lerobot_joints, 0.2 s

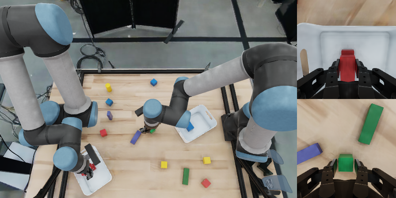R joints -195 -74 129 -146 -90 40, -7 3 36, 1 0 -100, 56 -83 0, 37. L joints -267 -108 160 -142 -90 -120, -203 311 55, 0 0 -100, -83 -56 0, 28. Camera -309 15 1029, 43 0 -90, -1 -100 -1
{"right_j1.pos": -195.3, "right_j2.pos": -73.6, "right_j3.pos": 129.0, "right_j4.pos": -145.5, "right_j5.pos": -90.1, "right_j6.pos": 40.0, "right_grip.pos": 44, "left_j1.pos": -266.5, "left_j2.pos": -108.0, "left_j3.pos": 159.5, "left_j4.pos": -141.8, "left_j5.pos": -90.1, "left_j6.pos": -120.2, "left_grip.pos": 33}

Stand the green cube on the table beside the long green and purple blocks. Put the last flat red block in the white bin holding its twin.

{"right_j1.pos": -195.2, "right_j2.pos": -73.3, "right_j3.pos": 129.3, "right_j4.pos": -146.0, "right_j5.pos": -90.1, "right_j6.pos": 40.1, "right_grip.pos": 59, "left_j1.pos": -266.6, "left_j2.pos": -106.1, "left_j3.pos": 160.0, "left_j4.pos": -143.7, "left_j5.pos": -90.1, "left_j6.pos": -120.2, "left_grip.pos": 53}
